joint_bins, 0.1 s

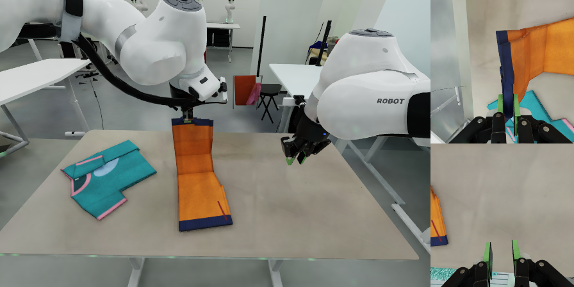R joints 20 -36 5 -151 2 124 16, 361 -244 187, 17 3 -99, 16 -99 0, 33. L joints -32 -8 -8 -120 23 127 33, 487 85 247, 41 7 -91, -90 -13 -42, 12. Camera -76 6 578, 79 -3 -61, -1 -100 3

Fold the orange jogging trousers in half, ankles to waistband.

128 128 128 128 128 128 128 103 127 122 125 121 131 129 121 0
